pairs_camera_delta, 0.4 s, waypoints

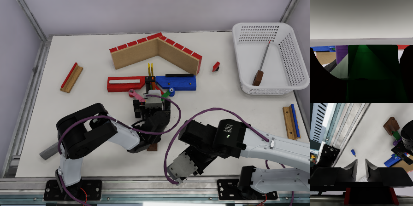R 143 169 832, -24 44 86, -62 -76 22, 25. L -11 1 1015, -2 -75 66, -100 3 0, 83. Camera 929, -3 -50 -87

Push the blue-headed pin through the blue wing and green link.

R: position x=+41 y=+24 z=+41 rotation rx=+6.1 ry=+10.4 rz=-16.9 grip=-1 | L: position x=-1 y=+1 z=-14 rotation rx=-0.2 ry=-0.3 rz=+0.1 grip=+1
